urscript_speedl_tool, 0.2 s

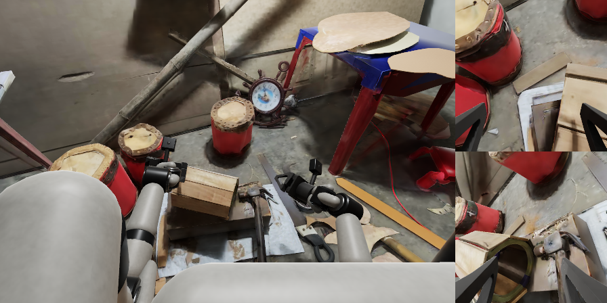R 195 639 473, -47 48 74, 71 70 0, 59. L -213 623 525, -12 67 73, 98 21 -3, 89. Base. Camera 936, 0 72 70, 100 0 0

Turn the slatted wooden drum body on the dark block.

speedl(in_tool([-0.104, -0.050, 0.030, 0.43, -0.05, 0.54]), a=5) # right
rq_move(104) # right
speedl(in_tool([0.000, 0.000, 0.000, 0.00, 0.00, 0.00]), a=5) # left
rq_move(3) # left
set_base([0.000, 0.000, 0.00])
